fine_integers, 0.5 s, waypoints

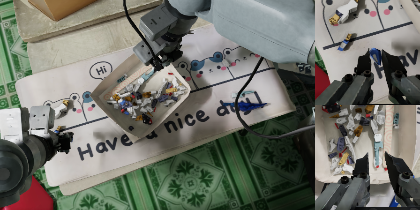R 506 11 84, -13 25 -96, 74 67 7, 21. L 343 204 61, 40 -16 -90, 1 -98 18, 15. Camera 131 -9 980, 30 1 -95, 2 -100 0
50631,1093,8394,-11726,-26576,-2578,2144,34291,20423,6112,29040,695,5990,1535

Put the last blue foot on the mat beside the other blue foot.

50686,2121,7064,-11652,-26619,-2717,2260,34050,20793,3032,29051,746,5978,0
